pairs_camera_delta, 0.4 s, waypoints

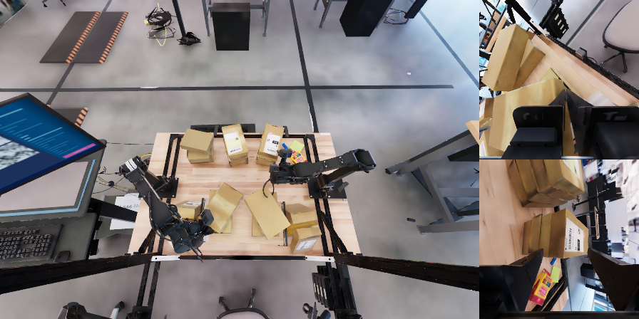R 198 -6 948, -26 -51 82, 11 -86 -50, 73. L -123 313 771, 68 37 64, -59 79 17, 0. Camera 1051, -1 -43 -90

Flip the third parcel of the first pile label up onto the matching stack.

L: position x=+8 y=-11 z=+4 rotation rx=+0.1 ry=+0.2 rz=-0.1
